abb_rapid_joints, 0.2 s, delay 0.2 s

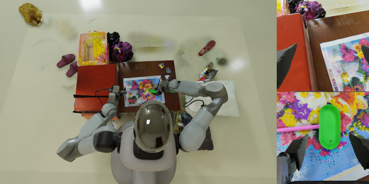R joints 24 52 -101 86 65 -13 -15, 461 -103 37, 13 44 -89, 96 -29 0, 62. L joints 81 -39 -19 -138 -59 32 -40, 426 214 265, 82 -10 -56, -15 -99 -4, 92. Camera -1 49 1401, 31 1 -95, 3 -100 0
T_ROB_R: MoveAbsJ [24.2,51.6,-101.4,85.7,65.5,-13.1,-14.8], vmax, fine, tool0;
T_ROB_R: g_MoveTo 61.9;
T_ROB_L: MoveAbsJ [80.8,-38.6,-19.4,-138.0,-58.7,32.3,-39.8], vmax, fine, tool0;
T_ROB_L: g_MoveTo 92.2;

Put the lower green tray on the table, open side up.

T_ROB_R: MoveAbsJ [22.8,52.4,-101.4,84.0,65.3,-12.0,-14.6], vmax, fine, tool0;
T_ROB_R: g_MoveTo 62.2;
